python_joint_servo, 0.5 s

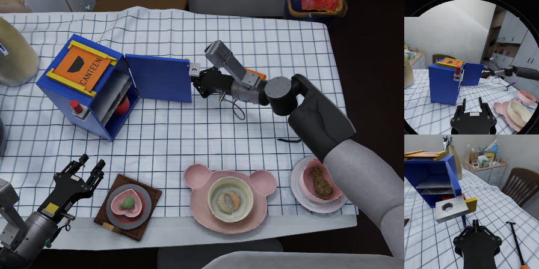R joints 42 12 -52 -54 26 11 28, 582 91 93, 45 77 -44, 86 -50 0, 0. L joints 74 57 -25 -117 -63 -22 -20, 323 308 177, 86 -45 -23, -40 -89 24, 40. Camera 116 73 856, 37 -1 -93, -1 -100 0
right.servo_j([0.725, 0.208, -0.903, -0.946, 0.459, 0.193, 0.493])
right.gripper.move(0.000)
left.servo_j([1.284, 0.994, -0.433, -2.043, -1.095, -0.381, -0.341])
left.gripper.move(0.040)

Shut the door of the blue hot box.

left.servo_j([1.168, 1.255, -0.755, -1.715, -1.132, -0.168, -0.847])
left.gripper.move(0.036)
